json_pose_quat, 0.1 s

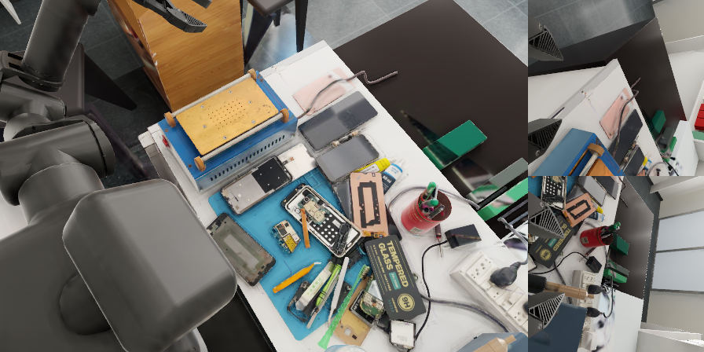R 291 -299 280, 79 30 -53, 32 -94 -5, 61. L 377 511 153, 64 -48 -60, -61 -79 -2, 67. Camera 136 -122 791, 21 33 -92, 85 -53 0
{"right": {"position": [0.291, -0.299, 0.280], "rotation": [0.099, -0.866, -0.133, -0.472], "gripper": 0.061}, "left": {"position": [0.377, 0.511, 0.153], "rotation": [0.136, 0.845, -0.292, 0.428], "gripper": 0.067}}

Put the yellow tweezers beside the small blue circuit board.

{"right": {"position": [0.299, -0.287, 0.284], "rotation": [0.110, -0.860, -0.136, -0.479]}, "left": {"position": [0.377, 0.503, 0.156], "rotation": [0.132, 0.843, -0.315, 0.416], "gripper": 0.066}}
